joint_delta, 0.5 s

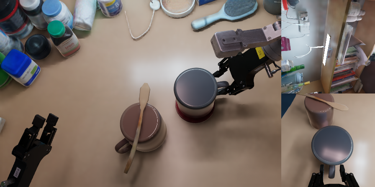R joints 45 60 -56 -87 25 12 66, 413 -186 94, 2 66 -75, 100 -3 -1, 36. L joints 21 36 0 -108 -114 37 -33, 383 170 265, 63 -69 35, -27 23 93, 37. Camera 139 -44 884, 36 5 -93, -28 -95 -16

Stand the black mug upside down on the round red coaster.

R551526525445519574537501 L500500500500500500500501
